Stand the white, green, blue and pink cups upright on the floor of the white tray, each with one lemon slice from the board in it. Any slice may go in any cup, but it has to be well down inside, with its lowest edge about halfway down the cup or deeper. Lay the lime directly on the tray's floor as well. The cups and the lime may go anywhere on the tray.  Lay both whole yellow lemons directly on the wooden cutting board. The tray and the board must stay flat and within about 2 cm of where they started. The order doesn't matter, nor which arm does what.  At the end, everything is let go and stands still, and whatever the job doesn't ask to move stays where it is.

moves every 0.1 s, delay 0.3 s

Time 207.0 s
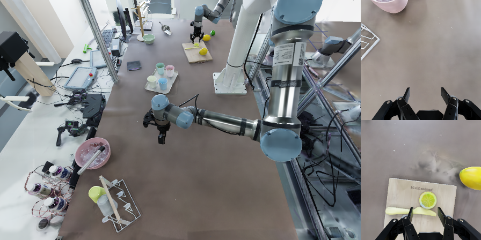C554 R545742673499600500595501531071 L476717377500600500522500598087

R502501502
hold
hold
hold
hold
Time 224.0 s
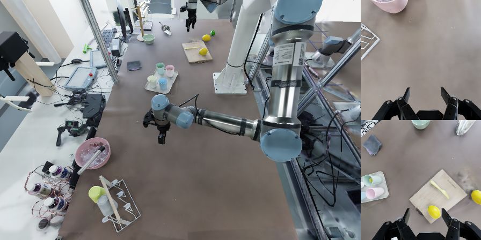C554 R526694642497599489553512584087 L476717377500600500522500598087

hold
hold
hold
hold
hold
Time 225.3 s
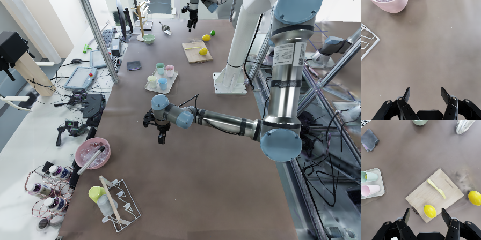C554 R531699646499599489549510586087 L476717377500600500522500598087

R557566570503487495500
R564561580503486495500
R574558594503485495500
R560543578503488496500
R563535583503488496500
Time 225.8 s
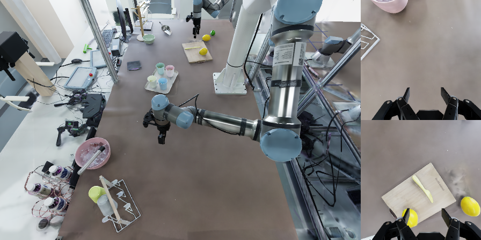C554 R545722663505600493538505592087 L476717377500600500522500598087

R562525584503488496500
R561518584502488496500
R555511578502489496500
R543506562501492497500
R529502543501494498500
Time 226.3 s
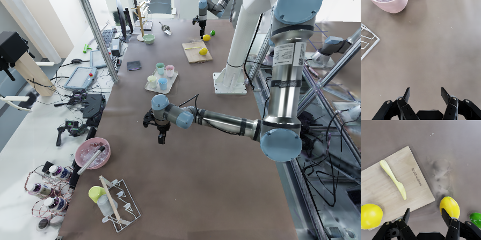C554 R564735688510599497525501597087 L476717377500600500522500598087

R517501526501497499500
R509500514
R504500507
R502500504
R501500502
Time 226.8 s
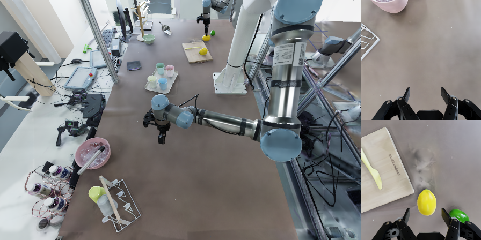C554 R576737705513599499518499598087 L476717377500600500522500598087

hold
hold
hold
hold
hold
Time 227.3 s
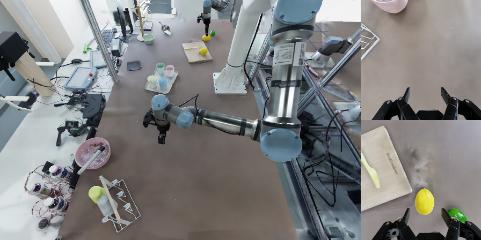C554 R576737706514599499517498598087 L476717377500600500522500598087

R500503500500502500500
R500506500500504500500
R499510500500504500500
R499513499500503500500
R499516498
R499517498
R499519498
R499519498
R499520498
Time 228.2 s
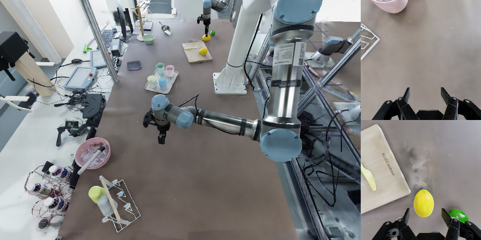C554 R577740707514599500521498598087 L476717377500600500522500598087

R499520498
R499518498
R499516497
R499512497
R499509497
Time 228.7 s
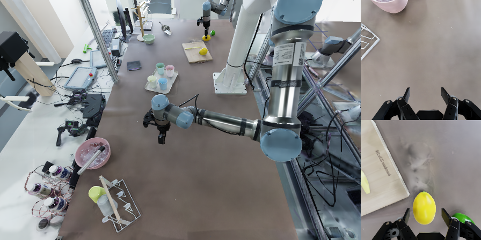C554 R577745707514599500521498598087 L476717377500600500522500598087

R499506498
R499504498
R499502498500500500460
R499500498500500500460
R499499497500500500460
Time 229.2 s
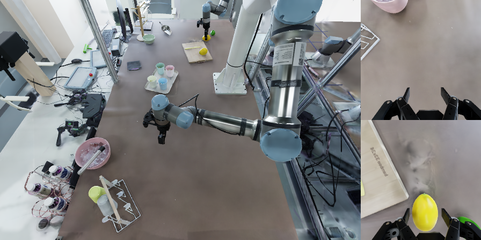C554 R577749707514599500521498598087 L476717377500600500522500598087

R499498498
R499497497499500500460
R499496498500500500460
R500487499500500500460
R500479500500500500460
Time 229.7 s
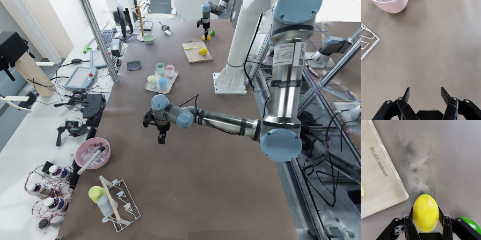C554 R576749706514599500521497598064 L476717377500600500522500598087

R495468492500500500460
R489459483
R479453466
R471450452
R466450445
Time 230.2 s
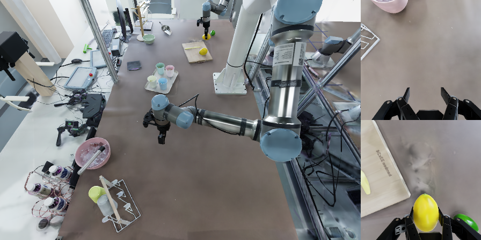C554 R576745705514599500521498598063 L476717377500600500522500598087

R464452441
R467458446
R471464452
R478472463
R483479472
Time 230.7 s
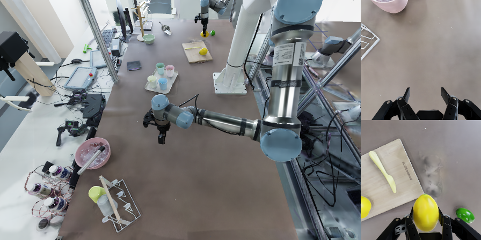C554 R568731692514599500521497598063 L476717377500600500522500598087

R489486482
R493492489
R496495493
R498497496
R499498497
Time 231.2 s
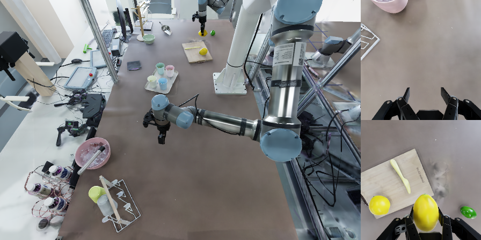C554 R562723682514599500521497598063 L476717377500600500522500598087

R499499498
hold
hold
hold
hold
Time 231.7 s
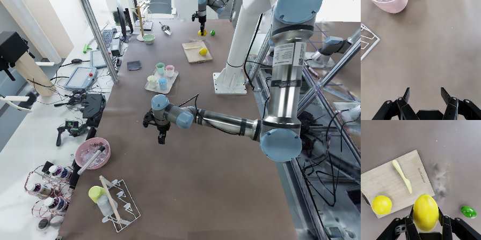C554 R561722681514599500521497598063 L476717377500600500522500598087

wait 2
R496504496
R486512483
R472524464
R457535442
R444541420
R438541403
R438536395
R445528399
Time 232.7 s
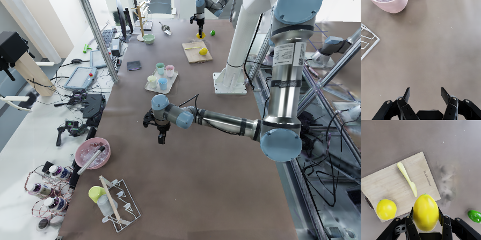C554 R555727673514599499521498598063 L476717377500600500522500598087

R458519417
R473512443
R484507466
R492504483
R497502492
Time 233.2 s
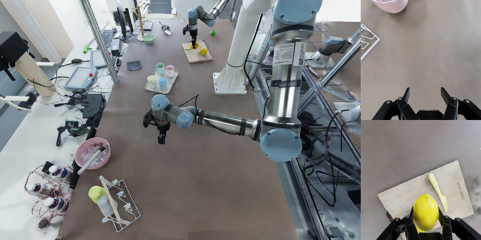C554 R538737645514599499521498598063 L476717377500600500522500598087

R499502497
hold
hold
hold
hold
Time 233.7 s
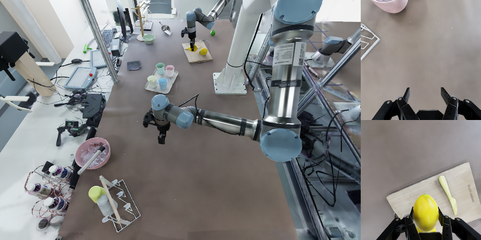C554 R535738638514599499521498598063 L476717377500600500522500598087

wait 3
R501502501
R502505502
R502509502
R502512502
R501513502
R501514501
R500512501
R500510500
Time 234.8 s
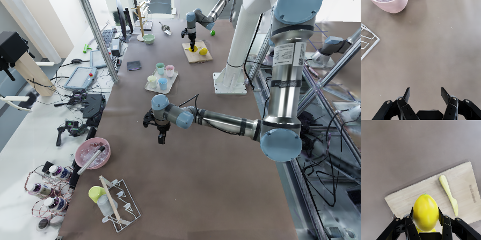C554 R535740639514599500521498598063 L476717377500600500522500598087

R500507499
R500505499
R500503499500500500525
R499502499500500500525
R499501498500500500525
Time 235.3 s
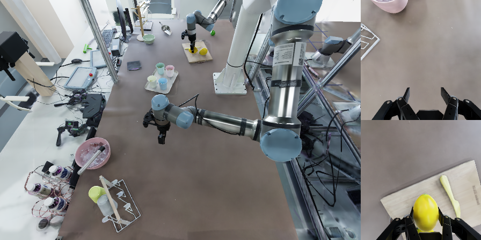C554 R536743639514599500521497598063 L476717377500600500522500598087

R499500498500500500525
R500491499500500500525
R500483499500500500509
R501467500499499500500
R501454502499497499500
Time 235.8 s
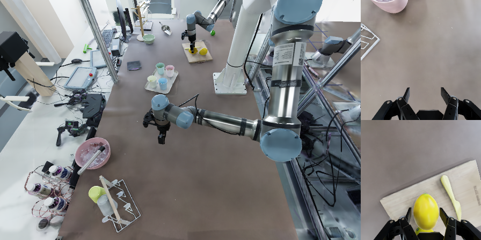C554 R535744639514599500521497598083 L476717377500600500522500598087

R508448514497492498500
R515446524496486498500
R520453530495484497500
R522461533495484498500
R519471528496487498500
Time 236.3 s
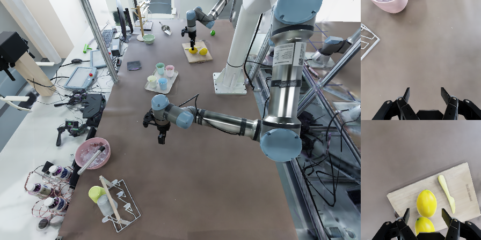C554 R536734639514599499518498598088 L476717377500600500522500598087

R515479523497490498500
R510487515498493499500
R506492509499496499500
R503495505
R502497503
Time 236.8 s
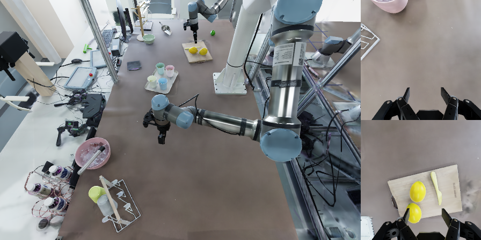C554 R541724648517598497504502600088 L476717377500600500522500598087

R501498502
R501499502
hold
hold
hold
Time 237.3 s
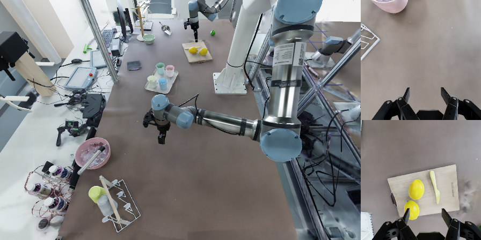C554 R542722649518598497501503600088 L476717377500600500522500598087

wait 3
R500501501499499500500
R503505507499496500500
R506510516499492499500
R511517528498487498500
R517523540497482497500
R523528553496477496500
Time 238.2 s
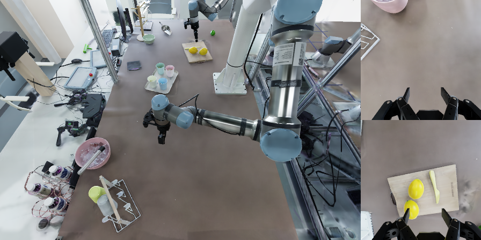C554 R543722650518598497500504600088 L476717377500600500522500598087

R530531565495473495500
R537532576494469494500
R544532585493466494500
R551530592492464493500
R558526598491462493500
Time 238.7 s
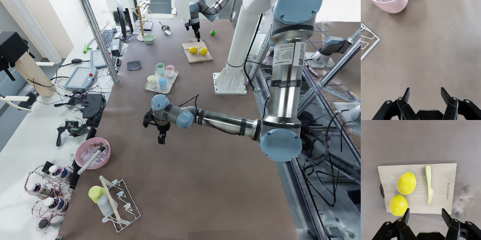C554 R548729662521598497481507598088 L476717377500600500522500598087

R564521601490462492500
R569515603489462492500
R572509602488463492500
R574502599487464493500
R573497593487466493500
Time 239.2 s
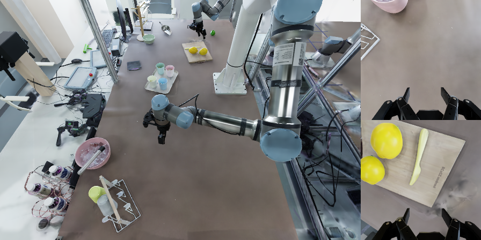C554 R563738690529596499447517583088 L476717377500600500522500598087

R571492586488469494500
R566489576489472495500
R558488565490477495500
R548488552492481496500
R536490538494486497500
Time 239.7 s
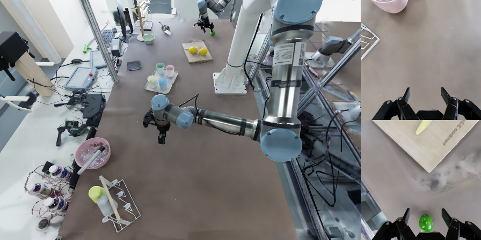C554 R584739718537593499423531555088 L476717377500600500522500598087

R524493524496491498500
R514496514498495499500
R508498508
R504499504
R502500503
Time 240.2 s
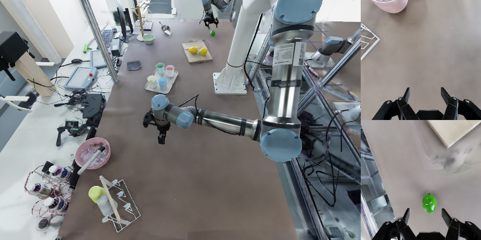C554 R598736733540592498415538538088 L476717377500600500522500598087

R501500502
hold
hold
hold
hold
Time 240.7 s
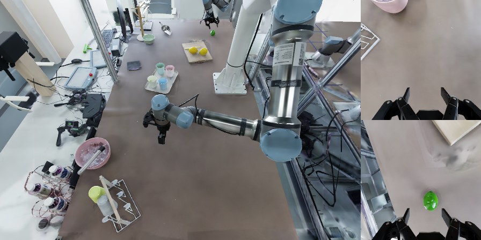C554 R599735734540591498415538536088 L476717377500600500522500598087

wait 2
R500503500500501500500
R499506502500502500500
R499510501
R498514500
R498518499
R498521499
R498523499
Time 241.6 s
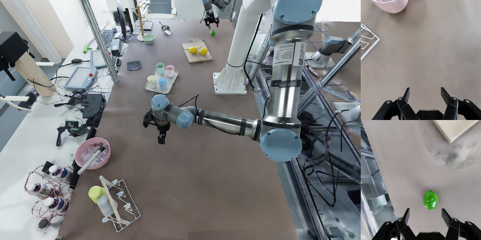C554 R599736735541591498416538537088 L476717377500600500522500598087

R498524498
R498524498
R499524498
R499522498
R499519498
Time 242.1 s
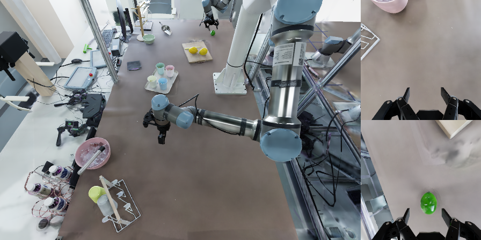C554 R599742735541591498416538538088 L476717377500600500522500598087

R499515497
R498512497
R498508497
R498506498
R498504498500500500460
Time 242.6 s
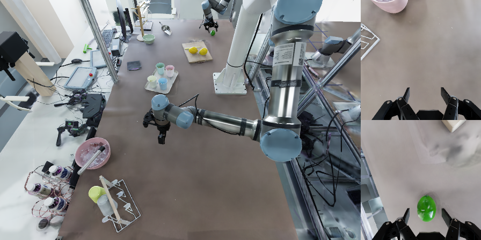C554 R599748735541591498416538538088 L476717377500600500522500598087

R499503498500500500460
R499502498500500500460
R499502498
R499501498500500500460
R499501498500500500460
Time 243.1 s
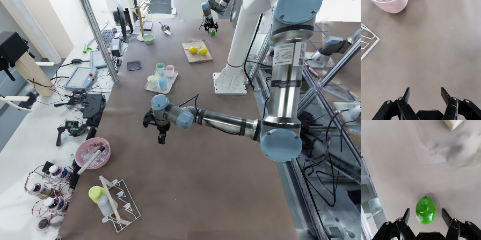C554 R599749735541591498416538538083 L476717377500600500522500598087

R498498499500500500460
R499498499500500500460
R499498499500500501460
R500498500
hold
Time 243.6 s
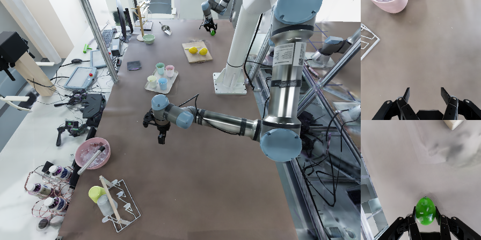C554 R599750735541591499416538538052 L476717377500600500522500598087

R501498501
R501498502
R501498501
hold
hold
